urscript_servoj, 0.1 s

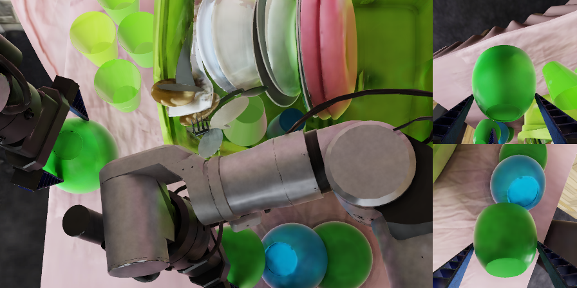R joints -96 -12 88 -91 -93 92 76, 196 -3 89, -11 -41 -91, -88 -38 28, 98. L joints -50 63 -38 -93 86 88 -16, 368 231 114, -8 -20 -98, 94 -34 0, 102. Camera 179 6 974, 22 0 -98, -1 -100 0
servoj([-1.6735, -0.2010, 1.5416, -1.5916, -1.6290, 1.6028, 1.3326]) # right
rq_move(13) # right
servoj([-0.8672, 1.0998, -0.6716, -1.6246, 1.5071, 1.5322, -0.2711]) # left
rq_move(3) # left

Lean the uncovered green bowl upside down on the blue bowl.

servoj([-1.6579, -0.1938, 1.5581, -1.5811, -1.6146, 1.5885, 1.3285]) # right
rq_move(114) # right
rq_move(102) # left
